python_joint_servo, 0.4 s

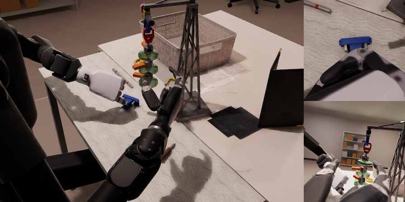R joints -14 -35 10 -15 48 5 9, 402 -143 252, 0 94 35, 99 -5 14, 70, tips 6 79 173, 7 165 178, -12 101 122, -23 102 121, -37 101 123. L joints -43 36 -70 -35 90 2 -49, 383 73 42, 43 19 -89, 40 -91 0, 34, tips 29 106 163, 31 163 168, 30 111 106, 50 114 101, 65 118 97. Camera 47 -779 683, 39 72 -58, 88 -48 -1
right.servo_j([-0.243, -0.614, 0.168, -0.257, 0.842, 0.081, 0.153])
right.gripper.move(0.070)
right.move_thumb(0.006, 0.079, 0.173)
right.move_index(0.007, 0.165, 0.178)
right.move_middle(-0.012, 0.101, 0.122)
right.move_ring(-0.023, 0.102, 0.121)
right.move_little(-0.037, 0.101, 0.123)
left.servo_j([-0.747, 0.629, -1.213, -0.620, 1.564, 0.032, -0.863])
left.gripper.move(0.034)
left.move_thumb(0.029, 0.106, 0.163)
left.move_index(0.031, 0.163, 0.168)
left.move_middle(0.030, 0.111, 0.106)
left.move_ring(0.050, 0.114, 0.101)
left.move_little(0.065, 0.118, 0.097)

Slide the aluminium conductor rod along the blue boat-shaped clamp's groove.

right.gripper.move(0.078)
right.move_index(0.007, 0.164, 0.178)
left.servo_j([-0.748, 0.570, -1.222, -0.629, 1.667, 0.037, -0.994])
left.gripper.move(0.040)
left.move_thumb(0.029, 0.107, 0.163)
